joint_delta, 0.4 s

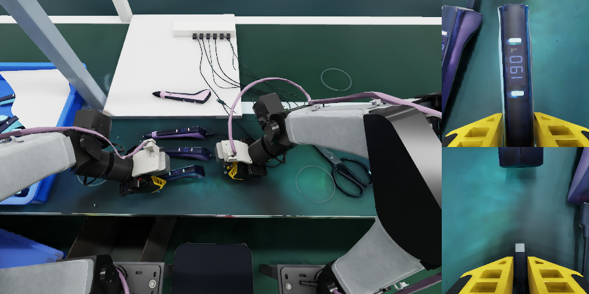R joints 19 107 55 -32 -39 -79, 262 -29 15, -14 62 -77, 98 19 -3, 11. L joints 6 87 39 -41 40 86, 230 152 45, 9 -63 -77, -99 -16 2, 23. Camera 53 -3 563, 45 1 -89, 1 -100 0

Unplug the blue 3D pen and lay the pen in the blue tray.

R505465521452501516514 L625497603320494623477
